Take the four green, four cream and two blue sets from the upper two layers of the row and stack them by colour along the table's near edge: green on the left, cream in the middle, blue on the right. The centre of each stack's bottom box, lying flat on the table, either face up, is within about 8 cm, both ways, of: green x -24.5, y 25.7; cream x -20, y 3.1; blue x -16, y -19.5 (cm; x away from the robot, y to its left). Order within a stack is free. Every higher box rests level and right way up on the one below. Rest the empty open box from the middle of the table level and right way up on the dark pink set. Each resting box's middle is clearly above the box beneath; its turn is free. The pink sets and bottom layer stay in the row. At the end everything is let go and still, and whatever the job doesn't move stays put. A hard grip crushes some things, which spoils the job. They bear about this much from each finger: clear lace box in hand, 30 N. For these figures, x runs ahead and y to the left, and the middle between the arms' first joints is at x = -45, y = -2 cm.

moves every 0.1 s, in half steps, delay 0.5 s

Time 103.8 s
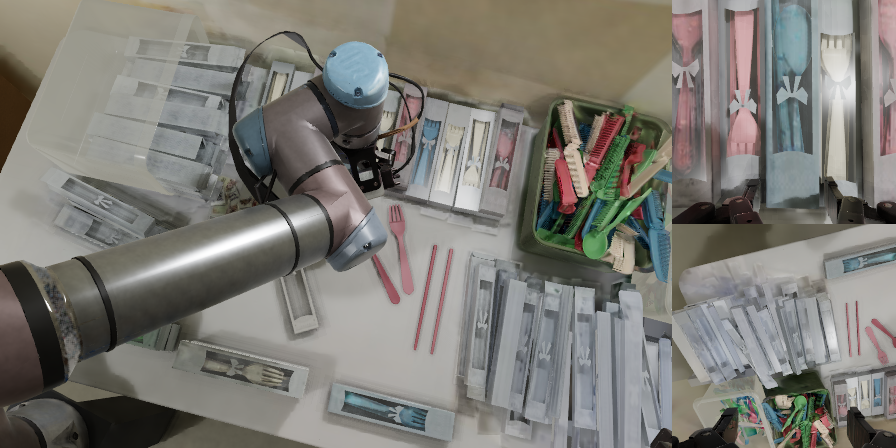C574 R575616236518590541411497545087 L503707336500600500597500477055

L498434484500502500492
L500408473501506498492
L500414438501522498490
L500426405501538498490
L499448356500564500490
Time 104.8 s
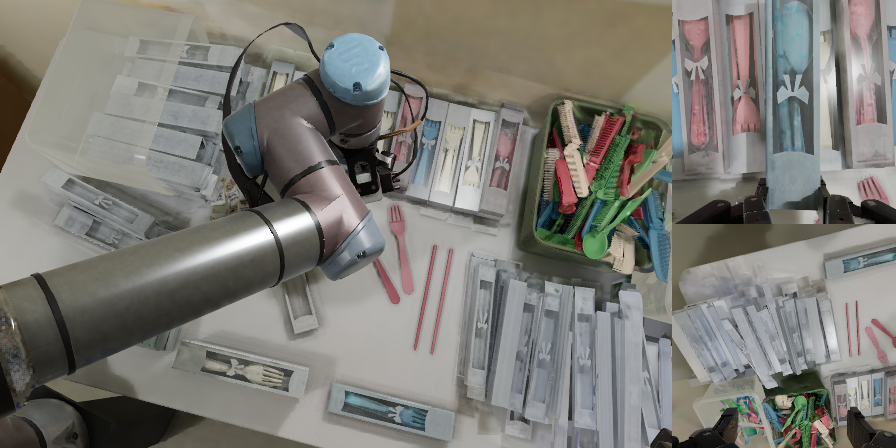C574 R575616236518590541411497545087 L502697330500600500595500469038

L495496261500648498490
L494498267502644500490
L494498300502624500490
L495496331502608500490
L496496380500580498490
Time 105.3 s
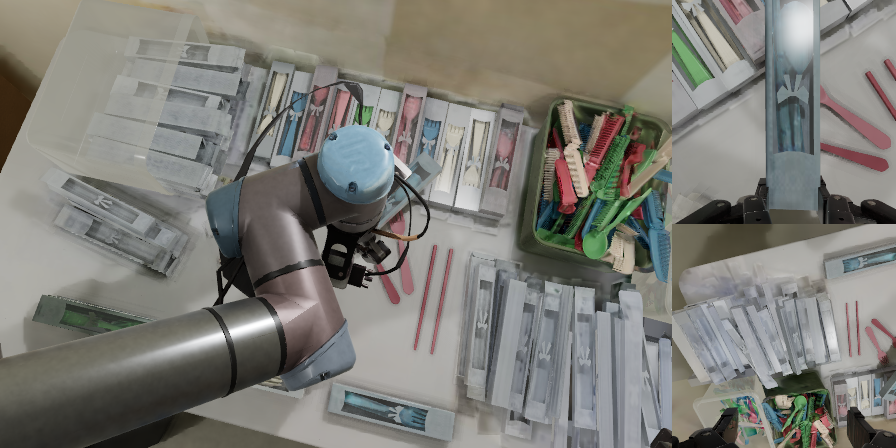C574 R575616236518590541411497545087 L502694299499600499563500422038

L497496418500556498490
L499496451500534498490
L500498473500520498490
L501498485500510500490
L500498492
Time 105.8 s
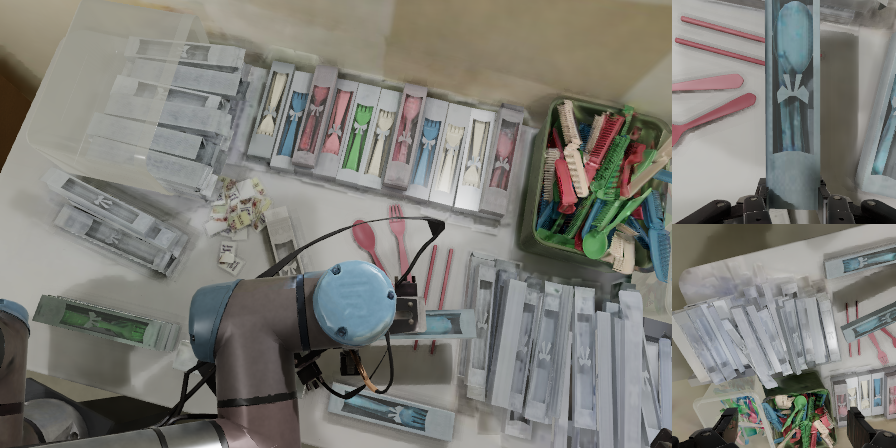C574 R575616236518590541411497545087 L502694266499600500498500400038

L501496496
L500496498
L501496498
L502496500
hold
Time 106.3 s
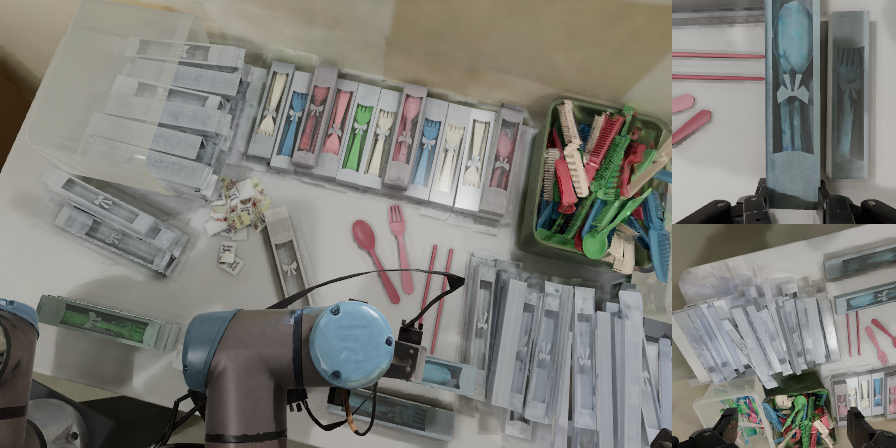C574 R575616236518590541411497545087 L501694259500600500479500402038

hold
hold
hold
hold
L496502491
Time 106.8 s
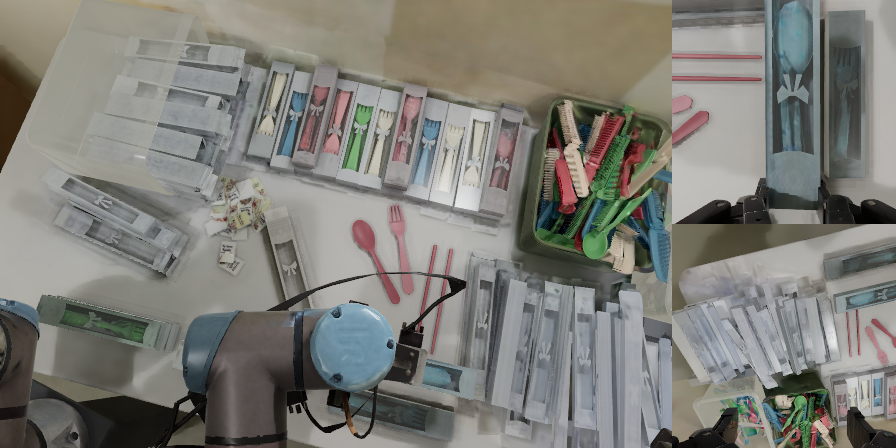C574 R575616236518590541411497545087 L501694258499600500478500402038

L493502479
L487504452
L481508428
L477526413
L475542405
L478560423
L482574443
L487570464
L491566480
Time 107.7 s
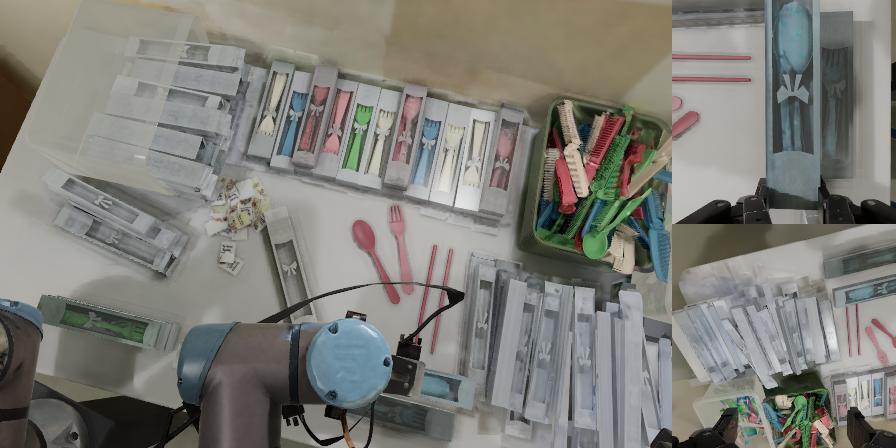C574 R575616236518590541411497545087 L500694254500600500478500402038

L495546489
L497530495
L497518497
L498510499
L498508499
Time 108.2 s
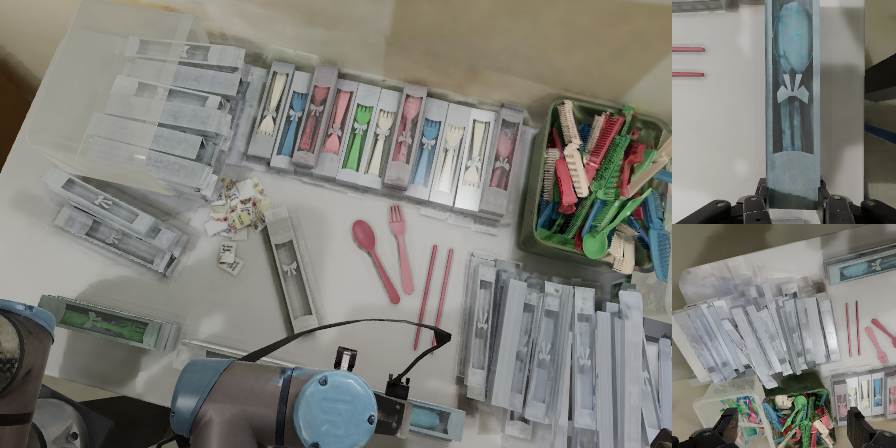C574 R575616236518590541411497545087 L498702243500600500478500402038

L498504500
hold
hold
hold
hold
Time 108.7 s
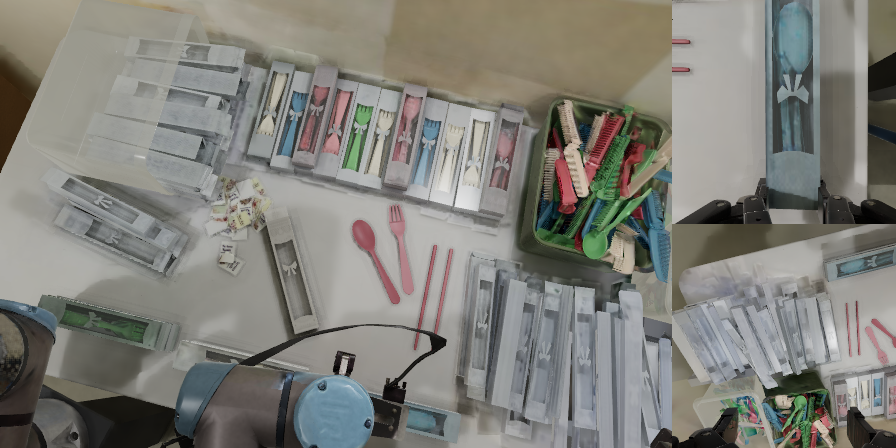C574 R575616236518590541411497545087 L497706242500600500478500402038

L500488500500500500517
L500476500500500500517
L499450502500494500517
L501428506500486498517
L494426520500466498509
L488430536500448498500
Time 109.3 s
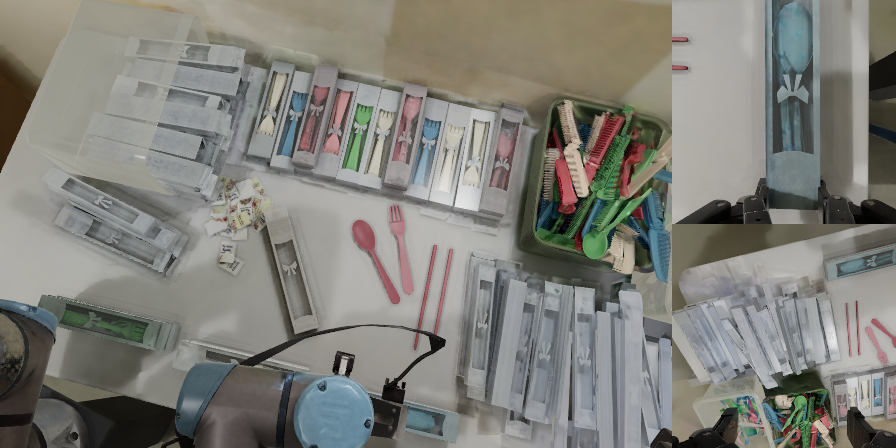C574 R575616236518590541411497545087 L497707242499600500478500402038

L477450559500418500500
L469466579500394500500
L461480598500364500500
L458488611502344500500
L454494618502328500500
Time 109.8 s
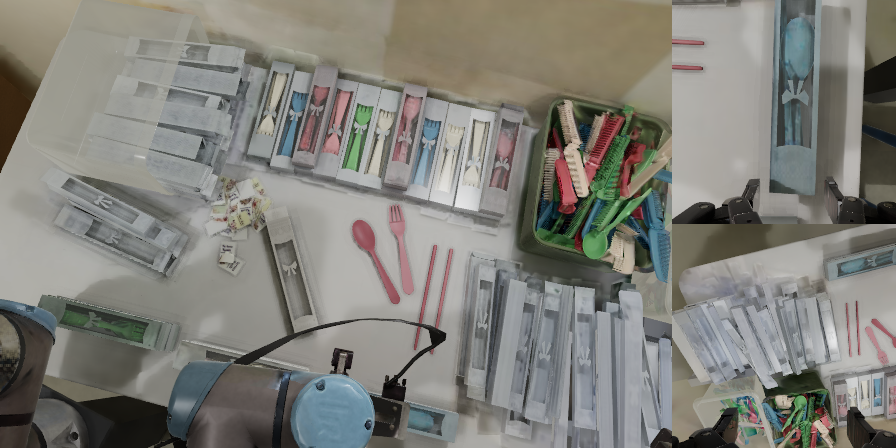C574 R575616236518590541411497545087 L497700243499600500484500401055

L450496621500318500500
L449502623500318500500
L449504623500320500500
L452514616500336500500
L455522607500352500500
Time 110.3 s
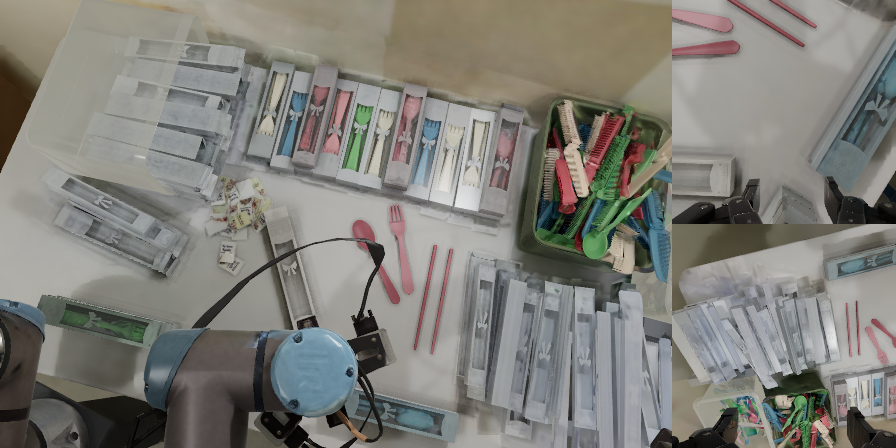C574 R575616236518590541411497545087 L492695255500600500541500409055

L465528586500382500500
L473534568500404500500
L482534545500436500500
L488534528500458500500
L493526516500476500500
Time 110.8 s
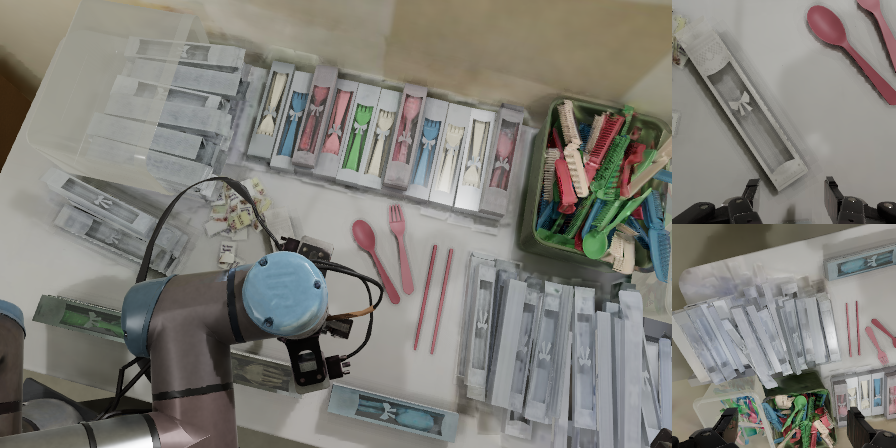C574 R575616236518590541411497545087 L485696273500600500598500478055

L496518507500488500500
L499512504500494500500
L499506502
hold
hold
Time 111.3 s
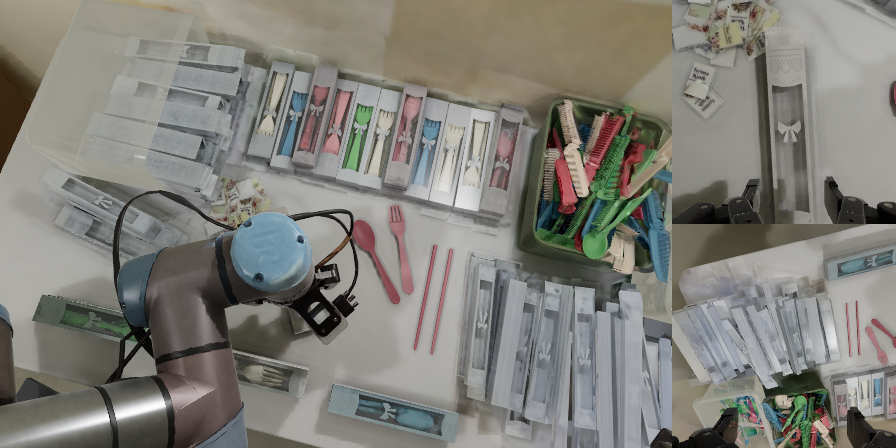C574 R575616236518590541411497545087 L481700282500600500597500524055

hold
hold
L499500506
L499500513
L497508523
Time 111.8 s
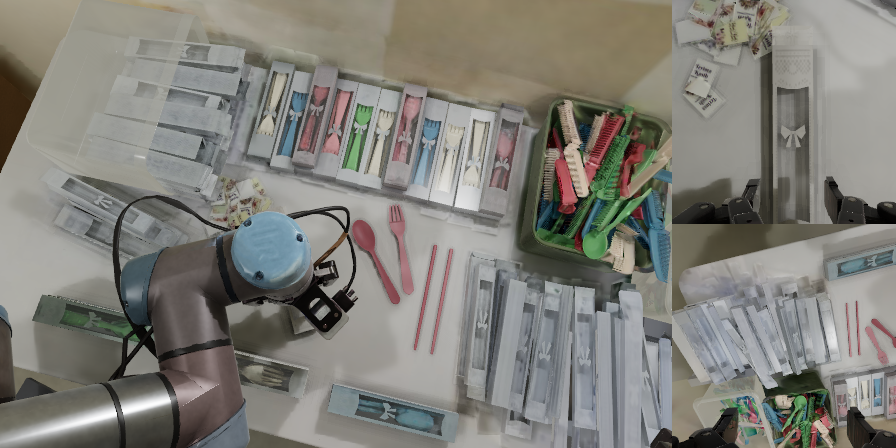C574 R575616236518590541411497545087 L481702283500600500596500528055

L496514534
L498530533
L497546530
L498554519
L498556511
L499546504
L500532502
L500518502
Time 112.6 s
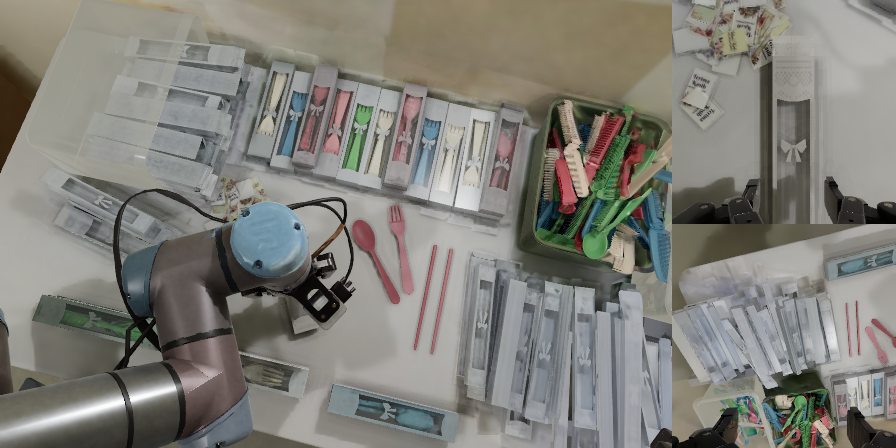C574 R575616236518590541411497545087 L480704286500600500596500528055

L500510500
L500504500500500500485
L500500500500500500485
L500500500500500500485
hold
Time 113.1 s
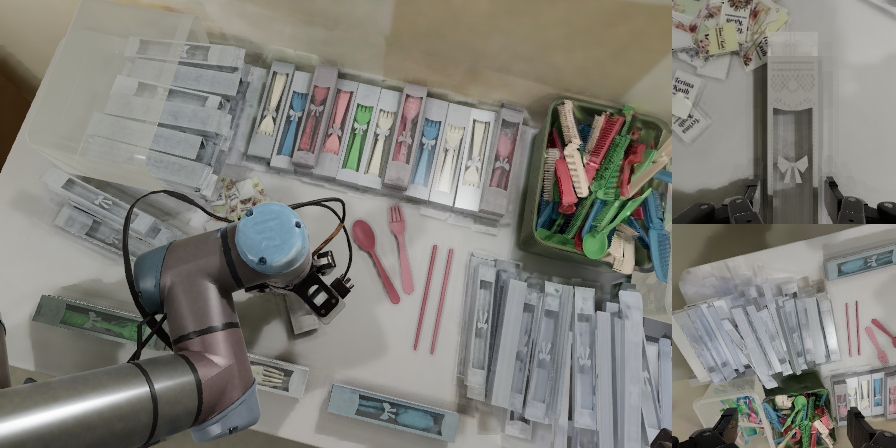C574 R575616236518590541411497545087 L480711288500600500596500528055

hold
hold
hold
hold
L500486498
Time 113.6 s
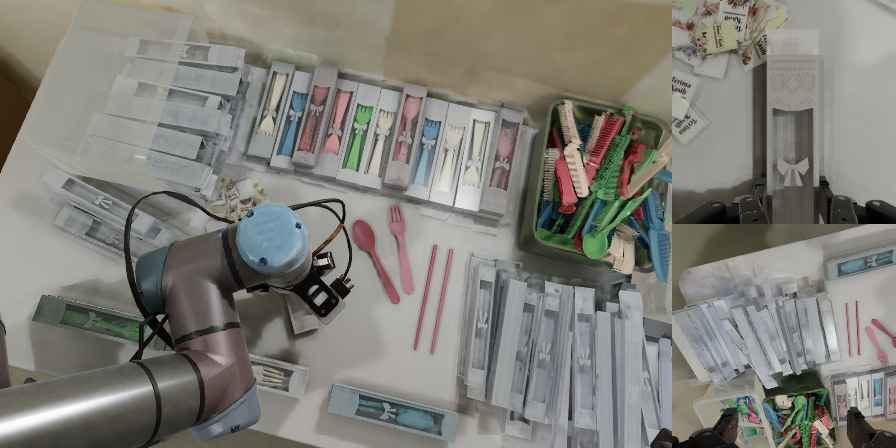C574 R575616236518590541411497545087 L480712288500600500596500528042

L501472498
L502434501
L507400504502502500500
L516382533502508500500
L523372560502514500500
L535398611500524500500
L546424649500532498500
L554452686500542498500
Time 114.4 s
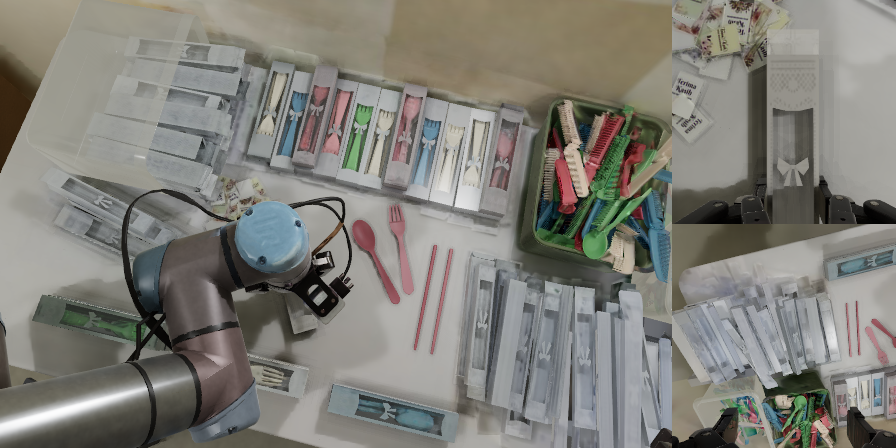C574 R575616236518590541411497545087 L480709288500600499596500528041

L562476709500550500500
L562488718500554500500
L562496720500556500500
L553498691500550500500
L545500664500544500500
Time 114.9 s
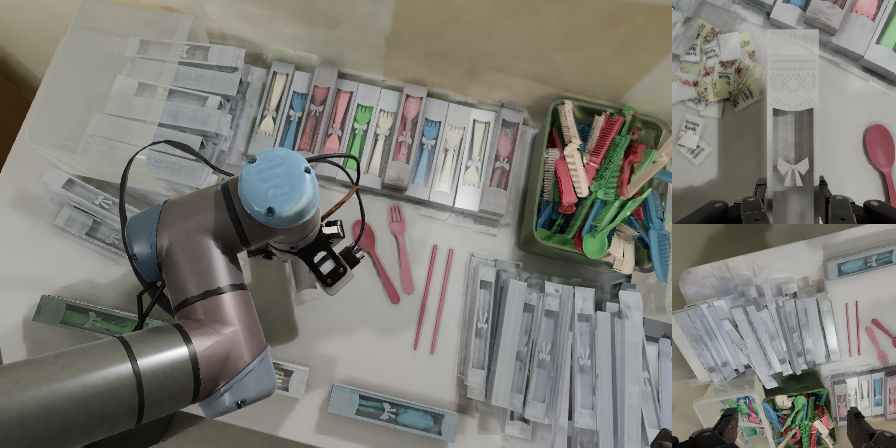C574 R575616236518590541411497545087 L484693300500600500598500519041

L532502616500534500500
L521502579500524500500
L513502546500516500500
L508500525500508500500
L505500511
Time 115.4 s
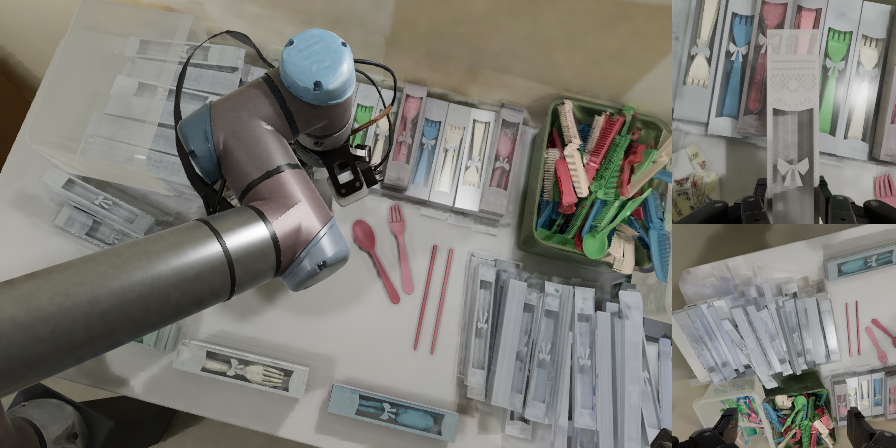C574 R575616236518590541411497545087 L493691331500600500600500493041

L501500506
hold
hold
hold
hold
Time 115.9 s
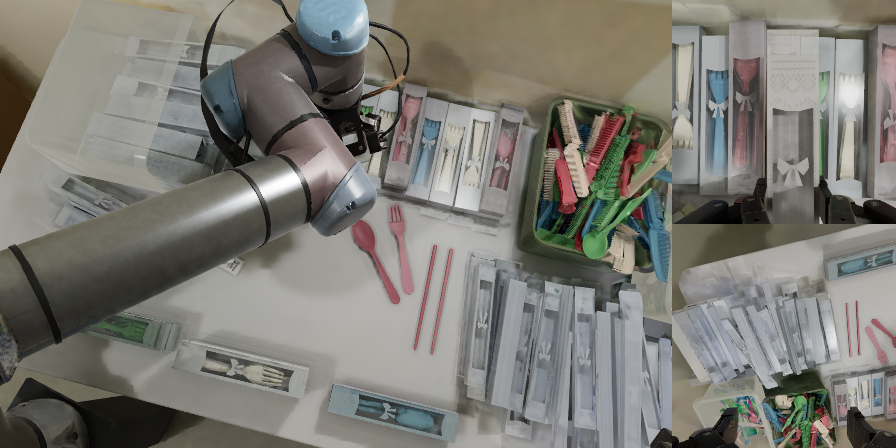C574 R575616236518590541411497545087 L496691343500600500598500480041

hold
L493500506
L485500514
L467506533
L450510549
L441526555
L440538559
L453550544
L466558531
L479550517
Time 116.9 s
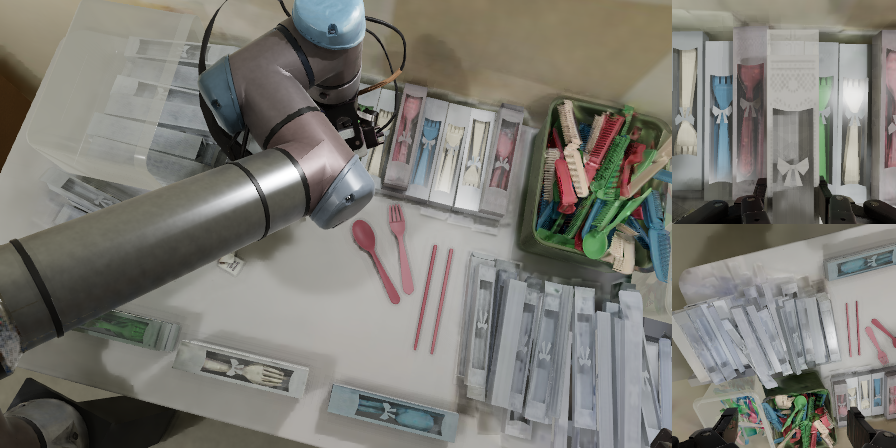C574 R575616236518590541411497545087 L495691345500600500598500480041

L490542509
L495528503
L498518500
L498510500
L498504500
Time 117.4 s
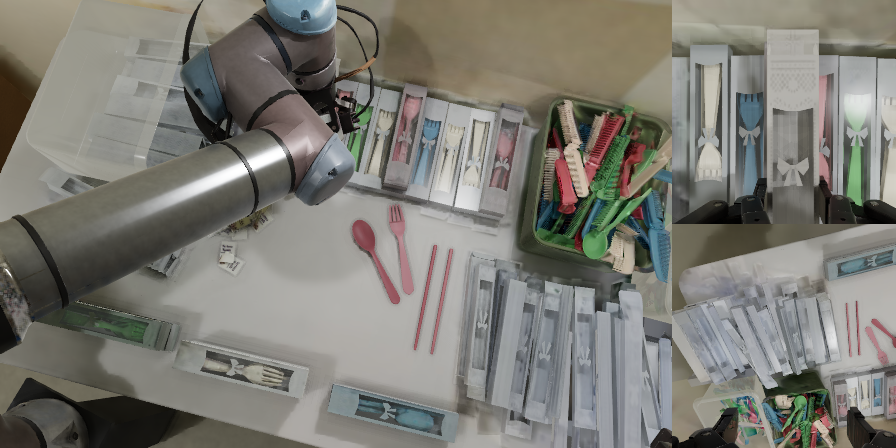C574 R575616236518590541411497545087 L487697352500600500598500480041

L498502500
hold
hold
L500488500500502500514
L500478500500502500514
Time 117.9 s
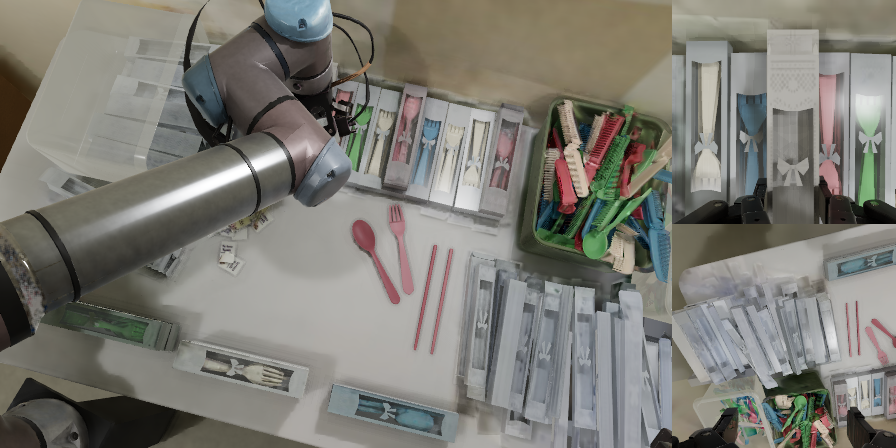C574 R575616236518590541411497545087 L486701353500600500598500480041

L501448498500500500514
L501418498500500500514
L498388482
L495370468
L491372445
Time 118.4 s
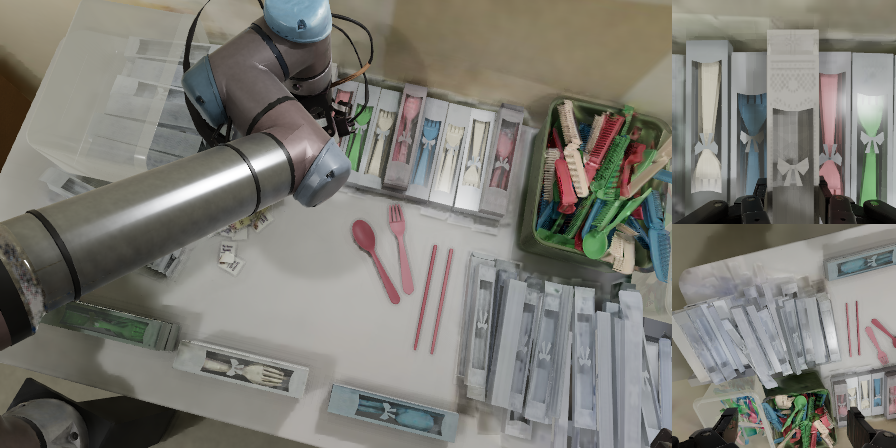C574 R575616236518590541411497545087 L486701353500600500598500480041

L489380427
L486410417
L483438410
L484462424
L487478437
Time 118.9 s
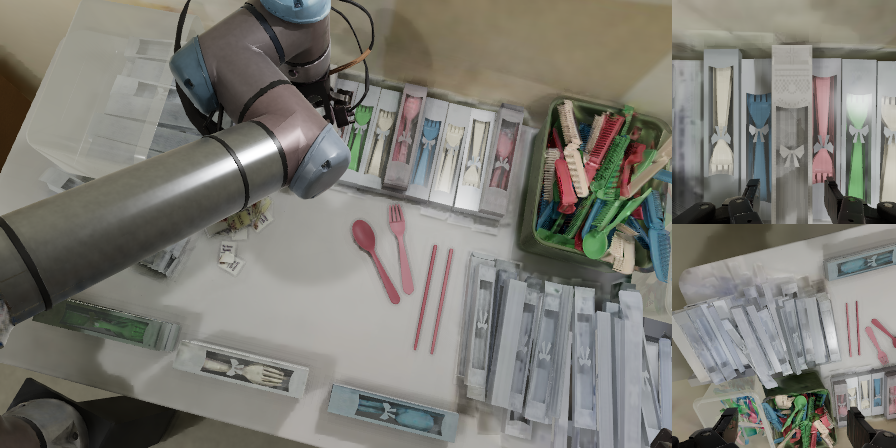C574 R575616236518590541411497545087 L485690352499600500598500480055

L492488459
L496492474
L499494486
L501494494
L501494496
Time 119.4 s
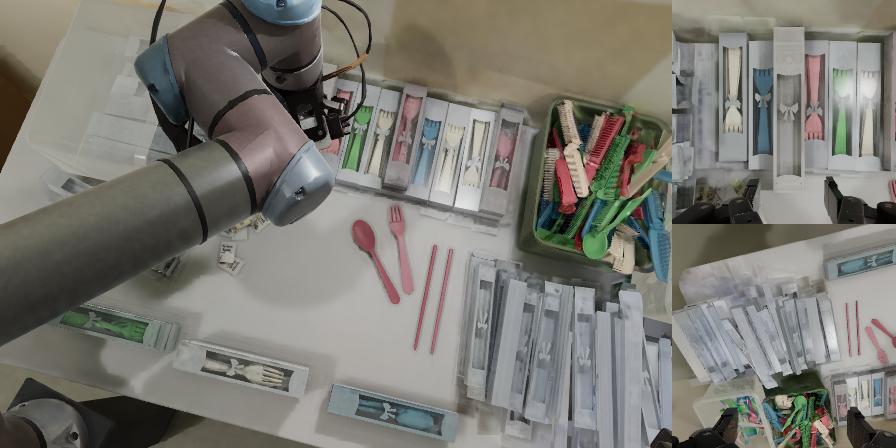C574 R575616236518590541411497545087 L483677340500600500598500480055

L501496498
hold
hold
hold
hold
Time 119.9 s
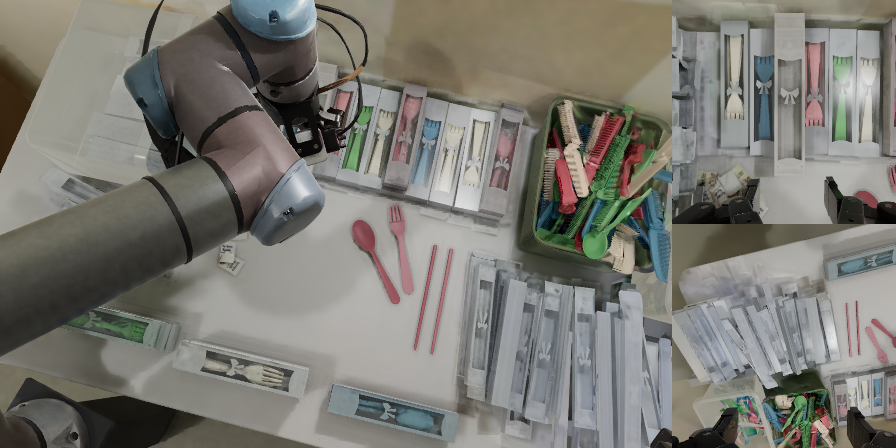C574 R575616236518590541411497545087 L482677336500600500598500480055

hold
hold
hold
hold
hold
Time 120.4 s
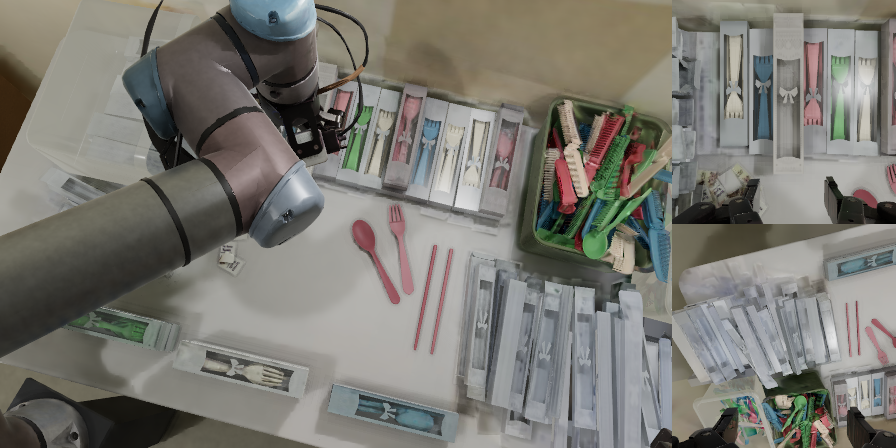C574 R575616236518590541411497545087 L482676336500600500598500480055

hold
hold
hold
hold
hold
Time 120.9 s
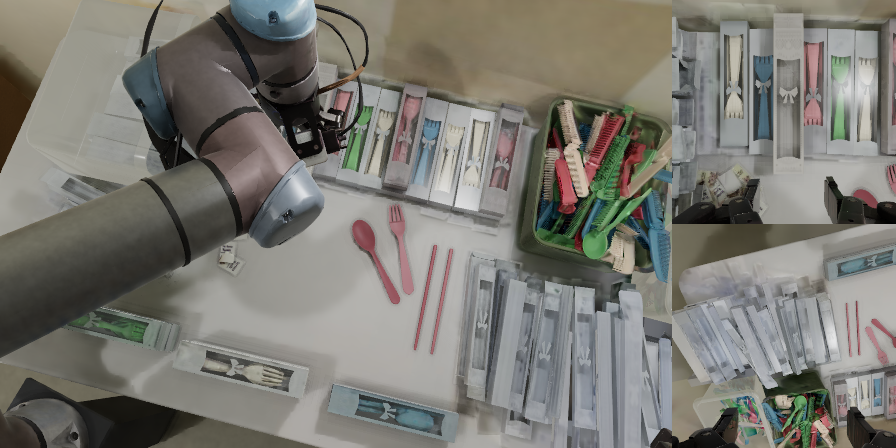C574 R575616236518590541411497545087 L482676336500600500598500480055

hold
hold
hold
hold
hold
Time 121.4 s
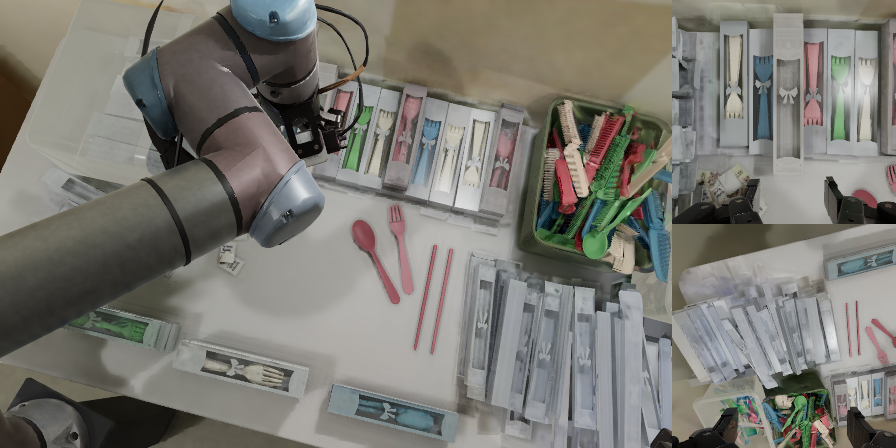C574 R575616236518590541411497545087 L482676336500600500598500479055

done
